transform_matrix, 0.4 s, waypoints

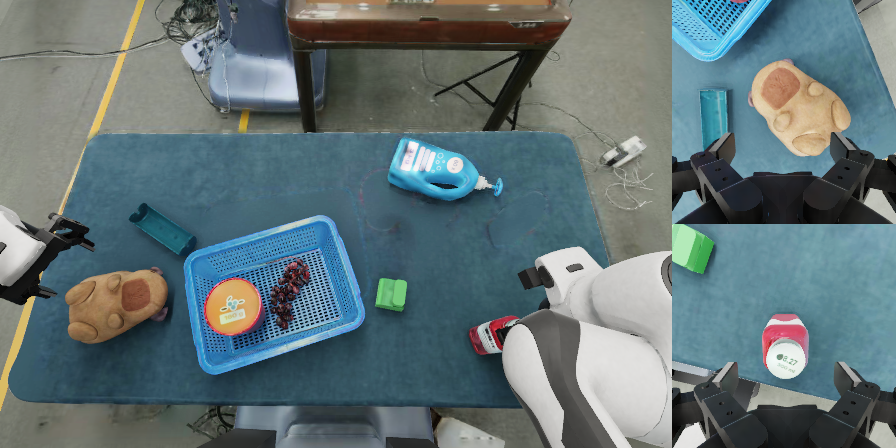R 341 -347 212, 0 0 -100, 31 -95 0, 85. L 398 450 260, 0 0 -100, -89 45 0, 85. Camera 253 -31 859, 38 3 -92, 5 -100 -2
right matrix: 0.951 0.308 0.004 0.341 0.308 -0.951 0.000 -0.347 0.004 0.001 -1.000 0.212; gripper: 0.085
left matrix: -0.449 -0.894 -0.001 0.398 -0.894 0.449 -0.003 0.450 0.003 -0.001 -1.000 0.260; gripper: 0.085

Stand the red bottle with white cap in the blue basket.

right matrix: 0.949 0.316 -0.005 0.341 0.316 -0.949 0.000 -0.348 -0.004 -0.001 -1.000 0.137
left matrix: -0.448 -0.894 -0.001 0.398 -0.894 0.448 -0.001 0.450 0.001 0.000 -1.000 0.260
